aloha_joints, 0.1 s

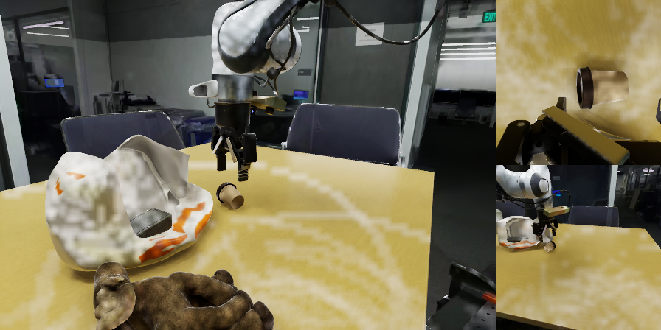R joints 4 20 17 -112 -6 132 -66, 579 208 74, -1 0 -100, -100 0 1, 84. Camera 21 543 275, 80 -54 -26, -55 -83 3
[0.073, 0.353, 0.288, -1.949, -0.109, 2.306, -1.152, 1.00]

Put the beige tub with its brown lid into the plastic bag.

[0.085, 0.397, 0.276, -1.958, -0.128, 2.360, -1.131, 1.00]
